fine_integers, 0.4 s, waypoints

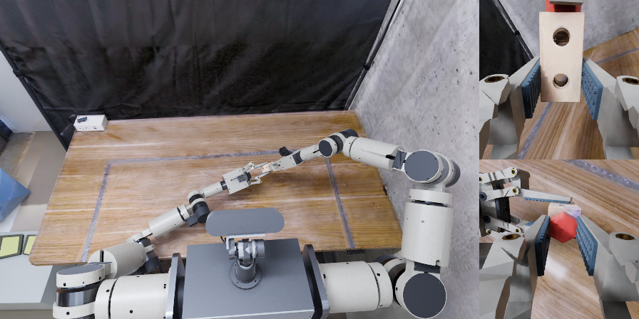R 480 -151 183, 38 38 -84, 53 -83 -14, 22. L 501 -124 134, 38 -92 -1, -80 -33 -50, 29. Camera -141 25 1130, 57 -4 -82, -6 -100 0
48017,-15126,18268,-26748,-7214,-6974,2177,50097,-12425,13365,12869,-14719,18389,2913

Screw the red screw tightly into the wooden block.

47993,-15139,18269,-26913,-647,-5671,0,50098,-12423,13372,12875,-14709,18383,0
